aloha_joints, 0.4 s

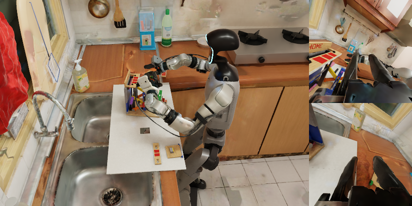R joints -27 -54 9 -21 44 57 -13, 392 -214 99, 93 1 -37, 15 -92 35, 36. L joints -43 30 -1 6 -73 50 -46, 326 14 233, 17 -95 25, -87 -3 48, 22. Camera 143 1033 919, 12 -76 -64, -99 -16 0
[-0.744, 0.531, -0.017, 0.107, -1.277, 0.876, -0.804, 0.31, -0.467, -0.943, 0.153, -0.358, 0.766, 0.992, -0.231, 0.50]

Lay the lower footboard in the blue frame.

[-0.745, 0.530, -0.017, 0.106, -1.276, 0.875, -0.804, 0.31, -0.413, -0.879, 0.046, -0.339, 0.817, 1.029, -0.344, 0.51]
